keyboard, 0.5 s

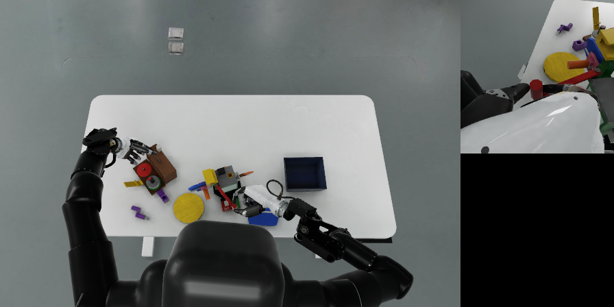R -7 1075 275, -84 49 -22, -24 2 97, 14, tips -19 119 200, -20 160 220, -32 110 174, -53 115 167, -72 125 156. L -294 1095 480, 87 50 6, -45 71 55, 46, tips 30 108 190, 32 188 200, 39 126 149, 60 131 142, 82 135 135. Camera 1221, -2 92 40, 100 2 0

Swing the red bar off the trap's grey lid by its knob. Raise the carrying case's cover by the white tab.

R> a7 s3 x14 L> s1 z5
